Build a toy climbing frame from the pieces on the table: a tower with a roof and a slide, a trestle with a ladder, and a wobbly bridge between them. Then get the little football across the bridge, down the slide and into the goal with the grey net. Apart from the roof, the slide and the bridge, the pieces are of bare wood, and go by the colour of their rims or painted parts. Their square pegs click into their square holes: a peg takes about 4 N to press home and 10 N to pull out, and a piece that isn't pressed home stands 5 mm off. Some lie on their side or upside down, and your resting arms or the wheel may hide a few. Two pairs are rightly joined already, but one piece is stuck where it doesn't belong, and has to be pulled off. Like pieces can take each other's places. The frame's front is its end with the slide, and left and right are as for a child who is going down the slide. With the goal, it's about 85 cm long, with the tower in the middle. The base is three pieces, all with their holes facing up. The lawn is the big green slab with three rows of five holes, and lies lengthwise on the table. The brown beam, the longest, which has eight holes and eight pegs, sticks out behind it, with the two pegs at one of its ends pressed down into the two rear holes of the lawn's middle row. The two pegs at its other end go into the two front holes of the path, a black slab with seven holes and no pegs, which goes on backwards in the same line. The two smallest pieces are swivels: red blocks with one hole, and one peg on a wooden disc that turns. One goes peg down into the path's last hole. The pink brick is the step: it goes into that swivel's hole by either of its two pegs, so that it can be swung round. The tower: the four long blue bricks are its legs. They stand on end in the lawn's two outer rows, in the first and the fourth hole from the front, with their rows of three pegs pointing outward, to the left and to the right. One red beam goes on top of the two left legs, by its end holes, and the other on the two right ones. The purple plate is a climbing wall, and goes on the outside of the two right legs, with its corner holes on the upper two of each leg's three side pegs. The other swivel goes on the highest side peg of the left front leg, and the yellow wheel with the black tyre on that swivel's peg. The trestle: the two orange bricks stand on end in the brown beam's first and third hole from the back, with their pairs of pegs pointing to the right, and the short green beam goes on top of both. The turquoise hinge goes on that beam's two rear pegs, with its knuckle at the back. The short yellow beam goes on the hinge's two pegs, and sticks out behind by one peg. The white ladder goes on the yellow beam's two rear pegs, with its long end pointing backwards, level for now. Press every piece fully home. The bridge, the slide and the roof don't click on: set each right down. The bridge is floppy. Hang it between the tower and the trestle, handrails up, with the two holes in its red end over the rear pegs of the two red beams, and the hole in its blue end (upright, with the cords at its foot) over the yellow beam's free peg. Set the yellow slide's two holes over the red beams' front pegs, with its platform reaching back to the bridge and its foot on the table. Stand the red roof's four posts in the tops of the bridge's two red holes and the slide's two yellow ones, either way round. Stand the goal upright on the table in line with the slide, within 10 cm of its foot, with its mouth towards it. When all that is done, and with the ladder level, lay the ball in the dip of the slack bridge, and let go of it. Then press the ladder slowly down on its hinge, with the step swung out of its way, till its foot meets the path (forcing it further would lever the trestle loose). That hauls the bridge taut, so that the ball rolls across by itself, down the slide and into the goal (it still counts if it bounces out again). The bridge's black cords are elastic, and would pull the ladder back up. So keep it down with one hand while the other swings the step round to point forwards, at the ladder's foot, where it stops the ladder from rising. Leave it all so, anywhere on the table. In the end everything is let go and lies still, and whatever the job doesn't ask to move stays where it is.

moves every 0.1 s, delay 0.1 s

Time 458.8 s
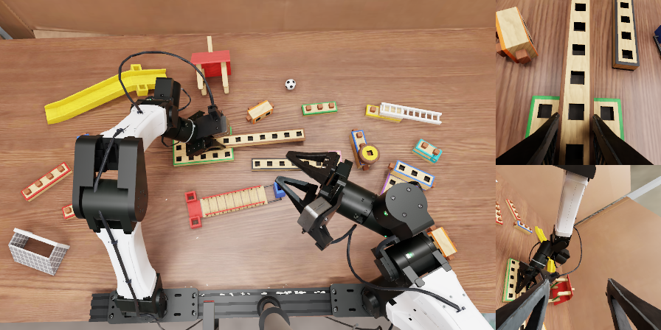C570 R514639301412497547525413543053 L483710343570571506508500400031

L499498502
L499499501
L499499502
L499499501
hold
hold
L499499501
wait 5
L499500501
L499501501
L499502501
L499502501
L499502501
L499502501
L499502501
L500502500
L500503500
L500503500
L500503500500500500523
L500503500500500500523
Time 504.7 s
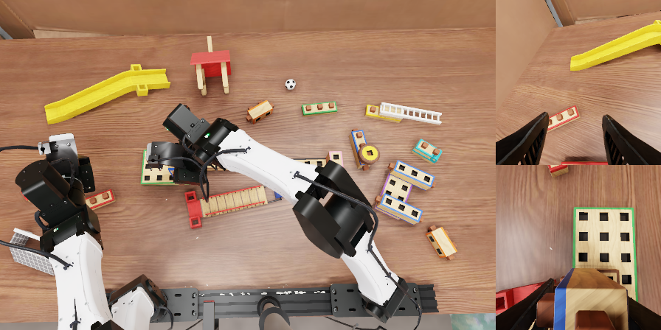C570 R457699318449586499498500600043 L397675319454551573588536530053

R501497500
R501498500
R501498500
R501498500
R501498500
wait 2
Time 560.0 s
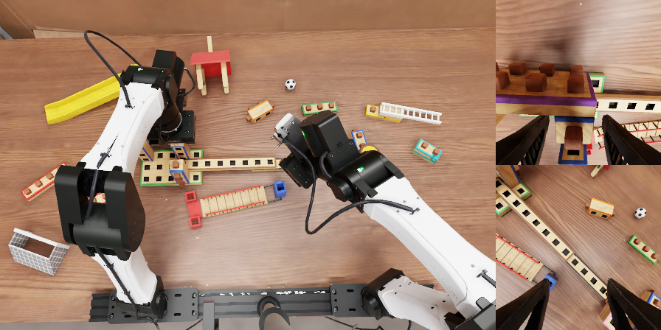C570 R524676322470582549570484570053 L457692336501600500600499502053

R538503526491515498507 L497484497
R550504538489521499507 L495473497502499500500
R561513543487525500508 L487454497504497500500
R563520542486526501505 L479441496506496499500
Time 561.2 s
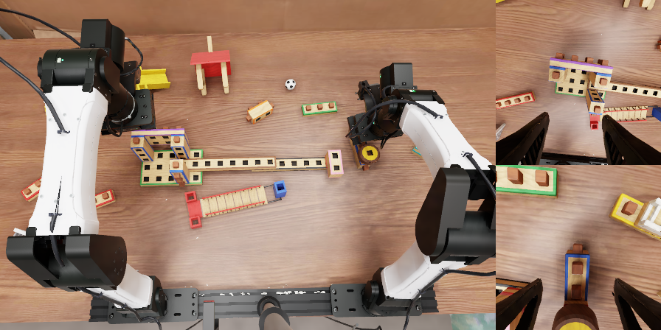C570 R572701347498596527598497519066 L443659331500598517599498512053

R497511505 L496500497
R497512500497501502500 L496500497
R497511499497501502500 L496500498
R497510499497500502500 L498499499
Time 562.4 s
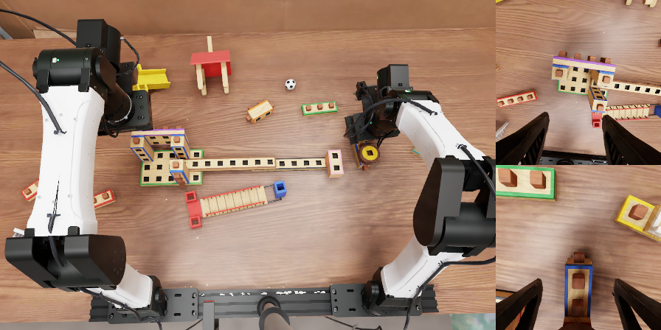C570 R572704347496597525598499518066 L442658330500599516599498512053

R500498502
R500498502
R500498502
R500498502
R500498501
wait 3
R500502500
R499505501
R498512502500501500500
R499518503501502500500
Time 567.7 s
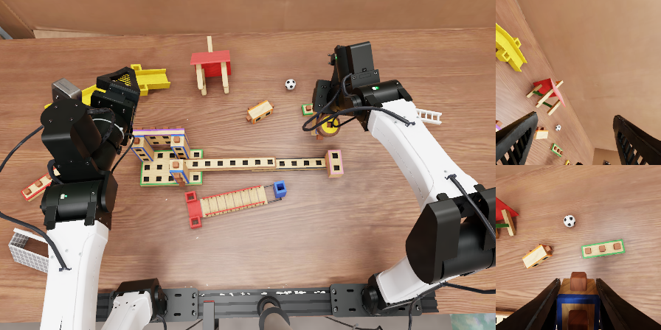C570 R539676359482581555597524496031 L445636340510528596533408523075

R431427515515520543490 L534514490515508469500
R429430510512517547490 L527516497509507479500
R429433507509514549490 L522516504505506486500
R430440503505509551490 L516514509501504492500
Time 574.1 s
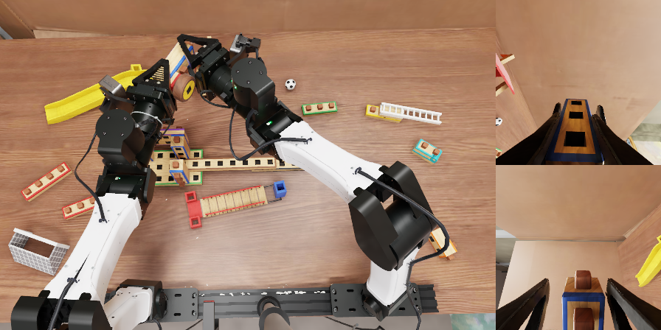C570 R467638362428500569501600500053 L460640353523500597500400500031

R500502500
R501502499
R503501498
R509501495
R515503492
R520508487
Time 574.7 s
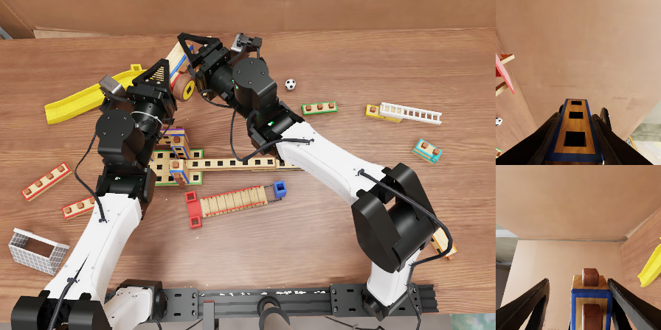C570 R468637361428499569500600501053 L460639353523500597500400500031

R521509483
R519509486
R515510489
R509511495 L496501492498499502490
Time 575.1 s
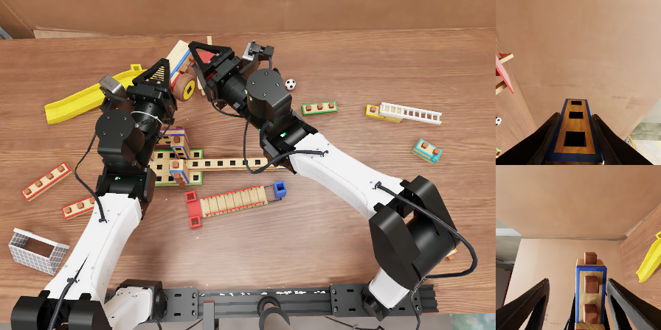C570 R474635355428498569499600502053 L460639353523500597500400500031

R505516498497500498500 L493501485497498504490
R503516501497500498500 L489500468494497512490
R504515502497501498500 L485502455492496520490
R504514502497501498500 L481505449490498530490
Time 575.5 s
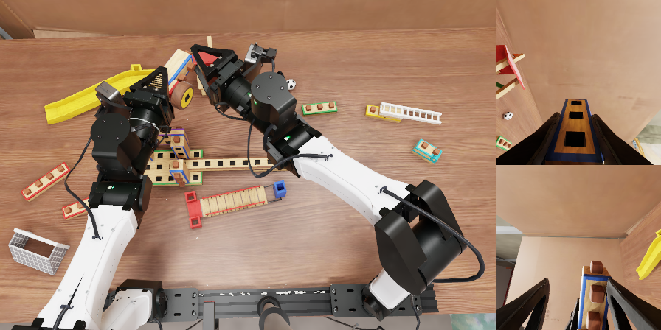C570 R474635354427498568499600502053 L459640346522509597505400508031

R504513502497501498500 L478508451489499538490
R504512502 L476512457487503546490
R502508502 L476505461487508551490
R501506501 L475506467486515554490
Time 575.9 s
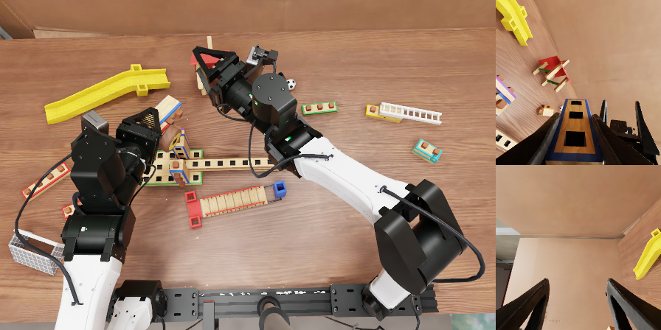C570 R475638355427500568500600500053 L451647326514541590545416531031

R500504501 L475512471483520556490
R500504501 L475523479479526554490
R500503501 L474531484476531552490
R500502500 L472547496473534546490
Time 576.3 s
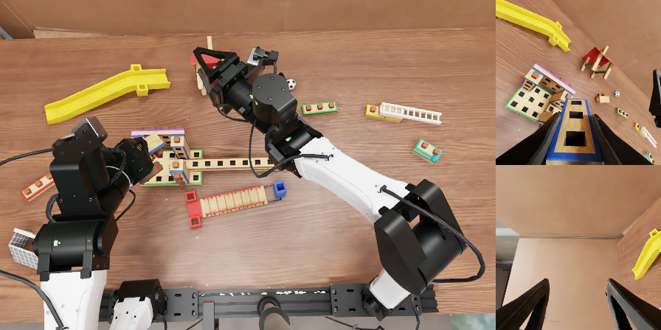C570 R475638355427500569500600500053 L444653315505567574585459532031

R500502500 L471558504472535540490
L473561513475530529490
L475560517478524521490
L481549516485516513490
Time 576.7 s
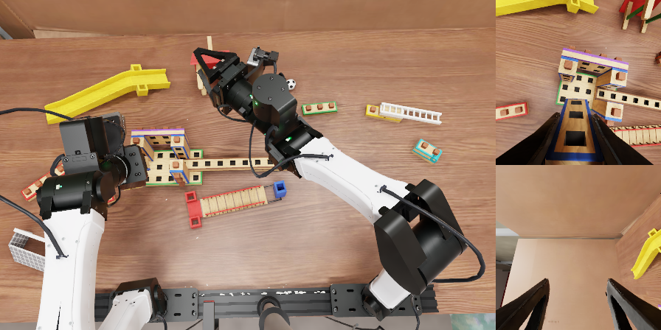C570 R475638355427501569501600499053 L437672318499586551599492514031

L485542514489509508490
L490535506490505504490
L493535500489502501490
L495528497490501500490
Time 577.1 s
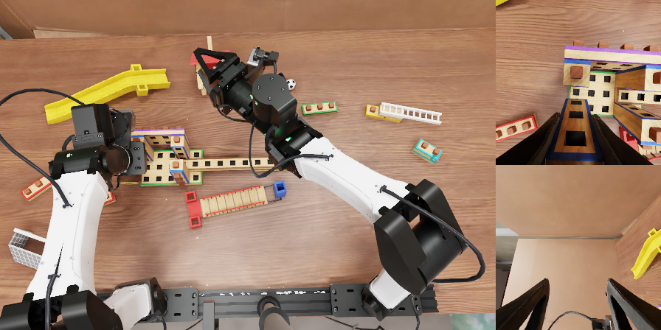C570 R475638355427501569501600499053 L433684323498592540600501504031

L497522496492501500490
L497514496495500500490
L497510496497500500490
L497508497
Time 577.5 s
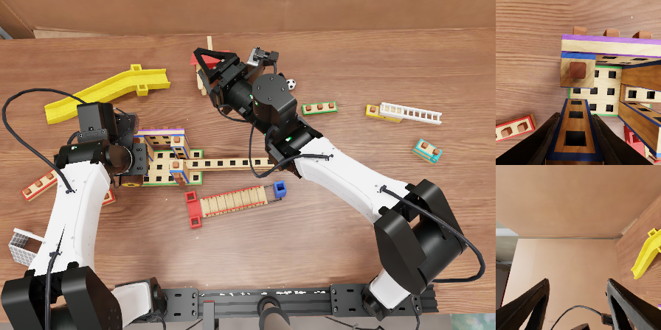C570 R475638355427501569501600499053 L433688323498594535600500503031

L497508497
L498508497
L498508497
L498507497
L499506497
L500505497
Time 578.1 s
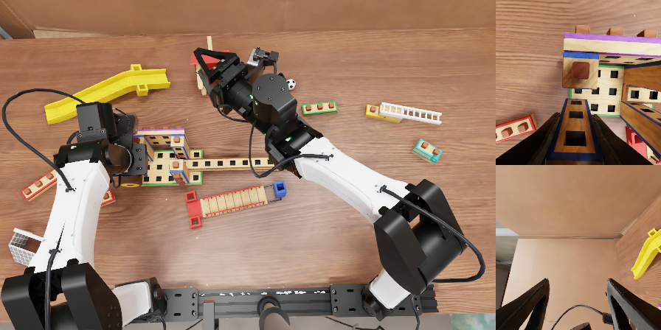C570 R475638355427501569501600499053 L432689323498594534600501504031

L500504497
L500503497
L500502498
hold
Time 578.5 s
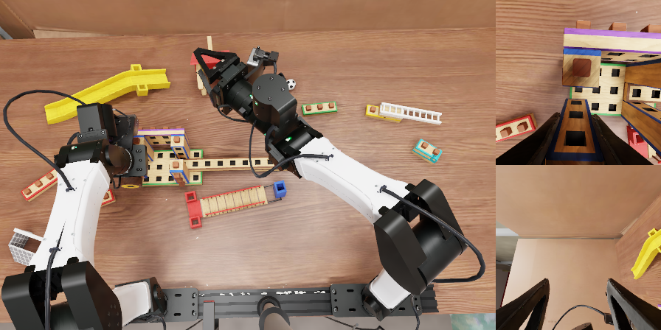C570 R475638355427501569501600499053 L432690322498594533600501503031

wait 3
L501501500
L501502500499500500490
L502505500498501500490
L504508500496501500490
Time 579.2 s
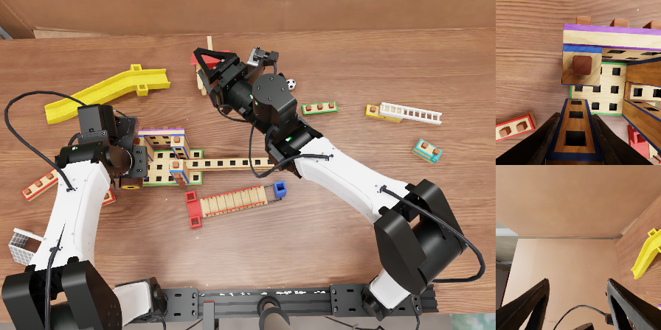C570 R475638355427501569501600499053 L432691322498595532600501503031

L504509500496501499490
L504509500496501499490
L504506501497501499490
L504504501
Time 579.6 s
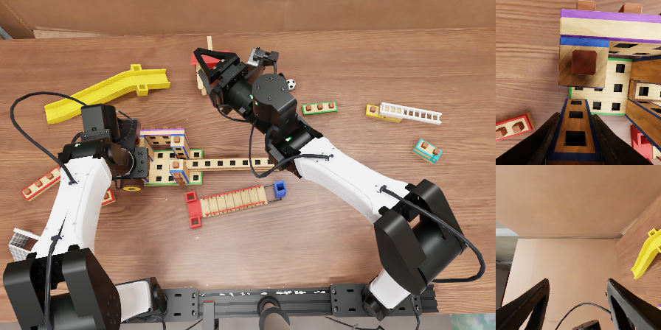C570 R475638355427501569501600499053 L432695322499596527600500503031

L503500502
L503499502
L503498502
L503498502
L504498502
L503498502
L503498502
L503498502
L502498502
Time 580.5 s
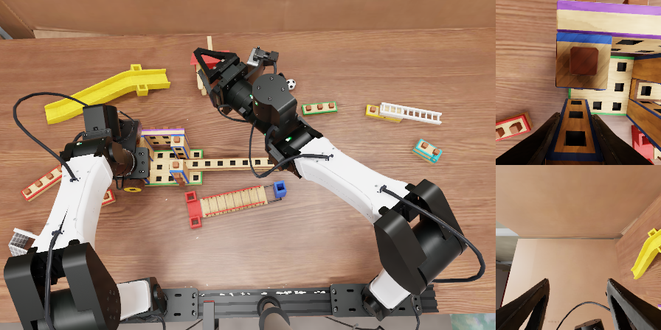C570 R475638355427501569501600499053 L432696322499596527600500503031

L501498502
L500498502
L500497502
L500498501
hold
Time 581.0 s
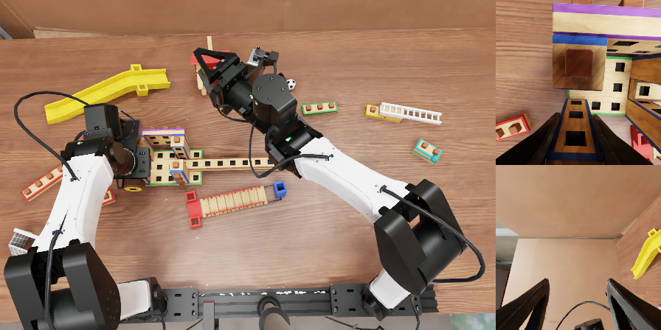C570 R475638355427501569501600499053 L433695322499596527600500503031

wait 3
L500501500
L500503500499500500490
L500504499498500500490
L500506499
L500506499497500500490
L500505499
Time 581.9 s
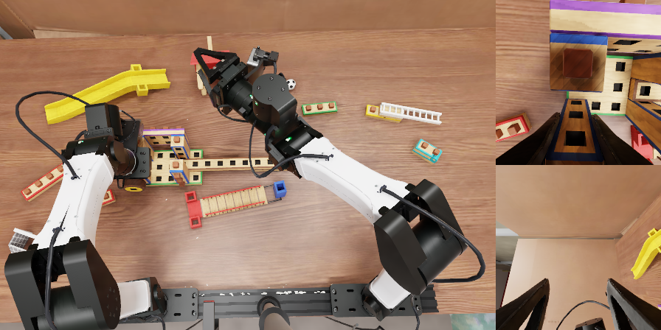C570 R475638355427501569501600499053 L433696322500597525600500502031

L500505499
L500504498
L500504498
L500504498
L500504498
L500503498
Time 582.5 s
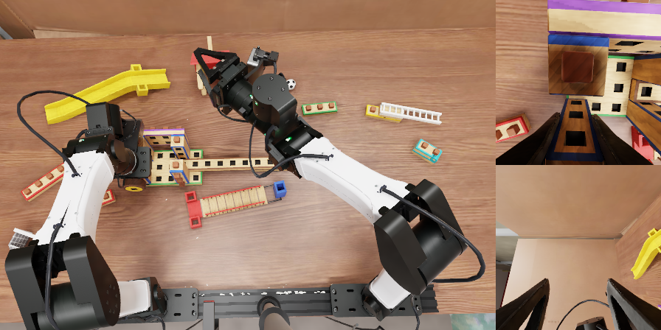C570 R475638355427501569501600499053 L433697322500597524600500502031

L500503498
L500502498
L500502498
L500502499
L500502498
L500502499
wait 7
L500504499
L500506499
L501510494497500500490
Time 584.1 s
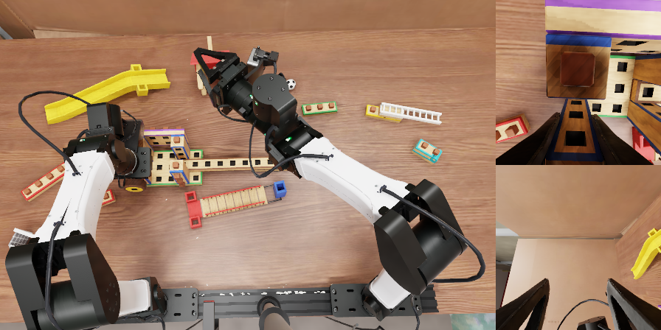C570 R475638355427501569501600499053 L433698322500597524600500502031

L502513490495500499490
L502518484493500499490
L502522479491499498490
L502525474488499498490
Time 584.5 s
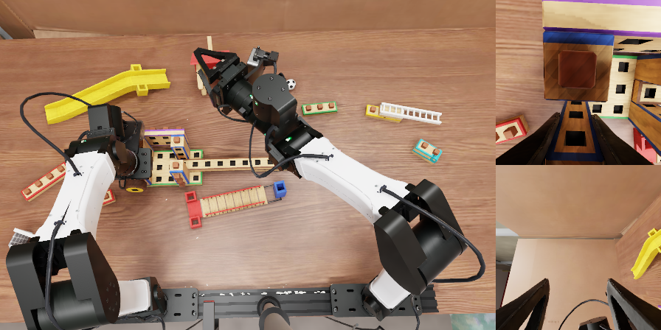C570 R475638355427501569501600499053 L433699322500597524600500503031

L502527471487499497490
L503530467486498497490
L503532465485498497490
L504532465484499497490
L504531466484499497490
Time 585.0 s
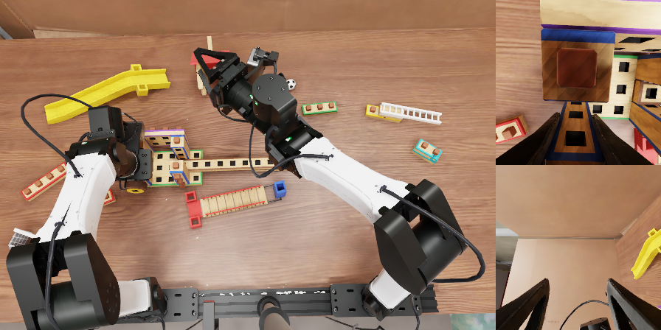C570 R475638355427501569501600499053 L433699321499597525600500503031

L504530466484499497490
L503530467485499497490
L502520478490499498490
L500510490495499498490
L499504497498499499490
L498498503501499499490
L498496503
L498495502
L498495502
L498494503
L498494503
L498494503
L497494503
L497494503
L498495504
L498495504
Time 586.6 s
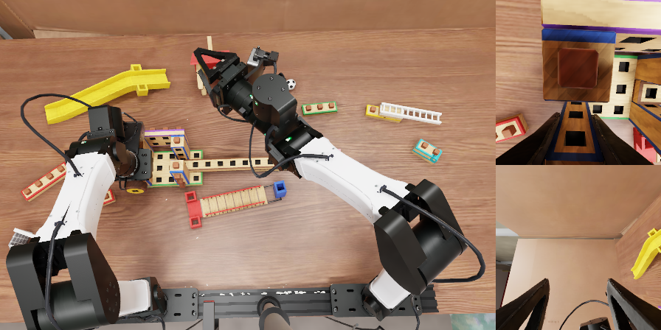C570 R475638355427501569501600499053 L433699321500597524600500503031

L498495504
L498496503
L498497503
L499497503
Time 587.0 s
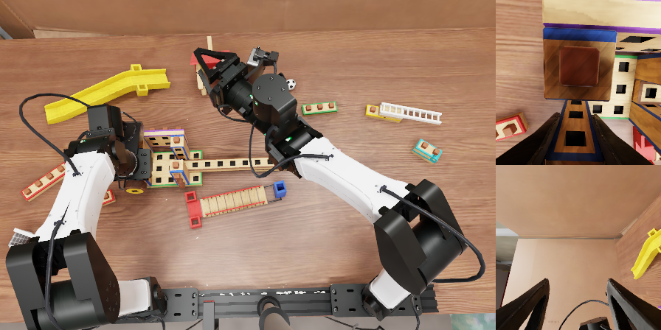C570 R475638355427501569501600499053 L433698321500597523600499503031

L499497503
L499497503
L499497503
L499497503
L500497503
L500498502
L500498501
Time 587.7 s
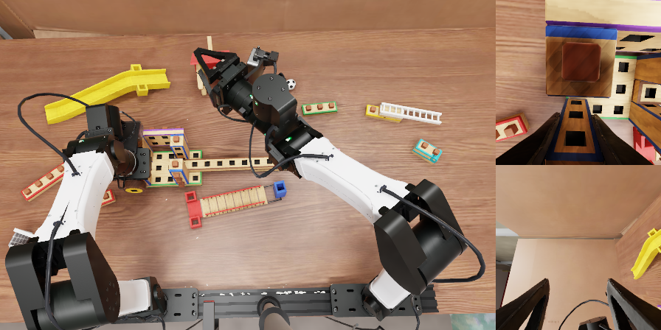C570 R475638355427501569501600499053 L432698321500597523600499504031

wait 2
L501500501
hold
L501501501
L502501502
L502502501
L501501501
L502501501
L502501501
L502501501
L501502501
L501502500501500500523
L501502500501500500523
L501503497500500500519
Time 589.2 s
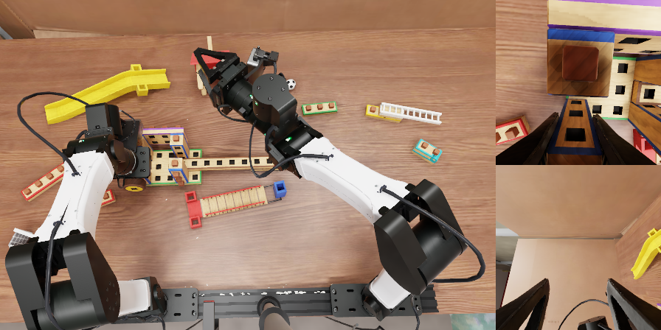C570 R475638355427501569501600499053 L432698323499596526600500503053

L501503494
L501504494
L501504494
L501502494
L501500495499500500500
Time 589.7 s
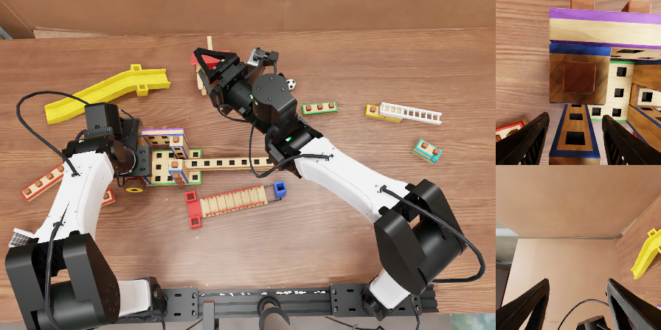C570 R475638355427501569501600499053 L432697323499596527600500503053

L500490494
L499481492499499500500
L495465492499493499500
L490449497499487498500
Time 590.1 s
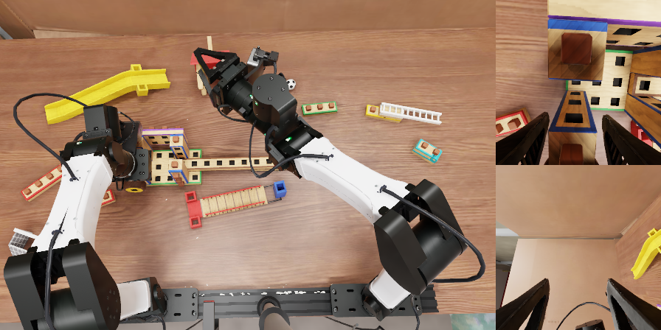C570 R475638355427501569501600499053 L433695319500597523600499504053

L479446498499472496506
L469451497499460494506
L465470493498448493505
L464486493497442492500
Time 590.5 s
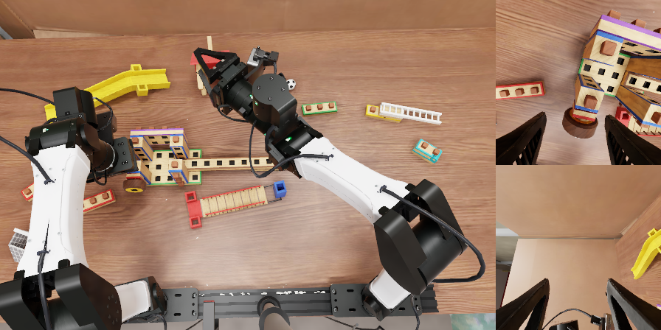C570 R475638355427501569501600499053 L427678316499598519595495531059

L464503489495439491500
L463513488494437490500
L463521486493436491506
L464526485493435492506
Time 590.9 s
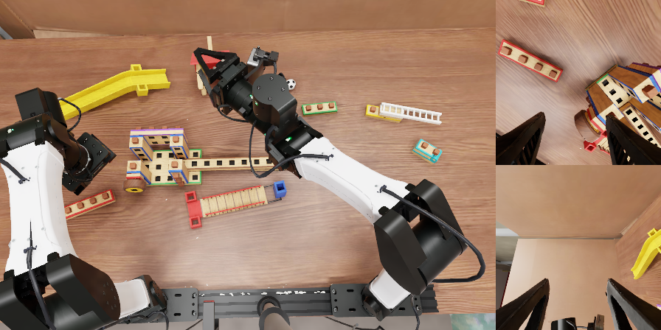C570 R475638355427501569501600499053 L416678312497599514558490581062

L464533483493436493505
L463540481492437494500
L468546478491445494500
L473548479491453494500
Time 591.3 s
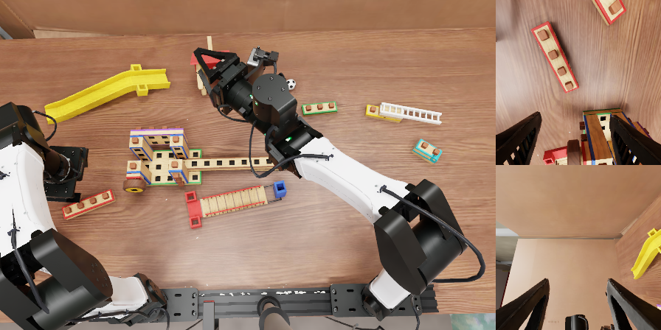C570 R475638355427501569501600499053 L404687308498600508498492600067

L482544483492468496500
L489541486493480497500
L495533489494489498500
L498526490495494498500
